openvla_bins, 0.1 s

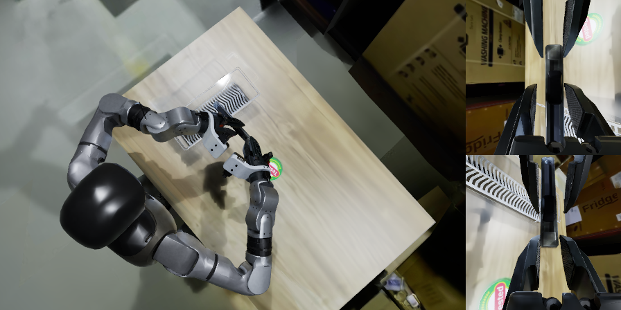R 44 -32 894, -17 -81 56, 53 -56 -64, 21. L 14 -66 895, 80 6 60, -53 55 65, 31. Camera 1027, 0 -16 -99

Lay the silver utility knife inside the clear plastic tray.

128 128 128 128 128 128 0 128 128 128 128 128 128 97
